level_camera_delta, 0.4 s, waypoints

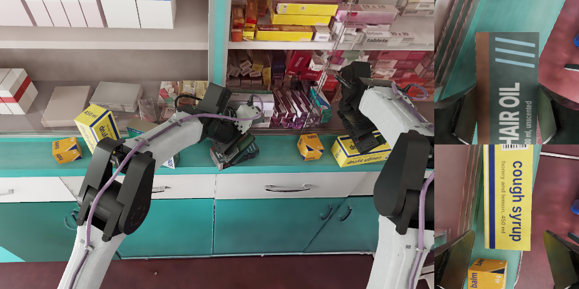R 421 585 511, 67 71 23, 21 12 -97, 87. L 75 648 504, 64 71 29, 43 -1 -90, 64. Camera 1591, 2 78 63, 100 -3 0

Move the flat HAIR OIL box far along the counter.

R501500500501501500500 L499499499500500501496
